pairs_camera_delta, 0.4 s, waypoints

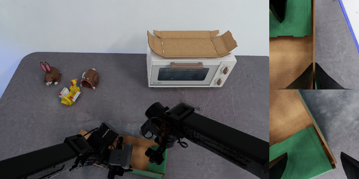R 100 221 688, -6 60 80, 64 -59 49, 77. L -18 277 651, 62 55 57, -19 80 -57, 2. Camera 739, 1 -62 -79

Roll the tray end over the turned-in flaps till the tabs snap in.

R: position x=+11 y=+9 z=-5 rotation rx=-1.4 ry=+13.7 rz=+13.7 grip=-5 | L: position x=+1 y=-5 z=+6 rotation rx=+2.4 ry=-0.8 rz=+0.0 grip=-2
